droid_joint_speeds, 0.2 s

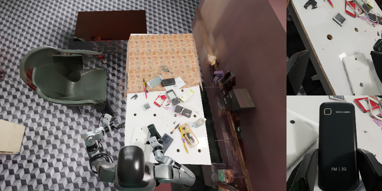R joints 1 -51 36 -51 30 36 -41, 217 -124 57, 87 13 -48, 31 -90 32, 46. L joints -37 39 25 -17 -90 92 14, 299 115 142, 57 -65 -50, -49 -76 43, 82. Camera 70 -33 1122, 39 -1 -92, -1 -100 1

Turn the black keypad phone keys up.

[0.04, -0.24, 0.27, 0.18, -0.65, -0.44, 0.10, 1.00, -0.08, 0.13, -0.33, 0.29, -0.42, -0.11, 0.14, 0.00]
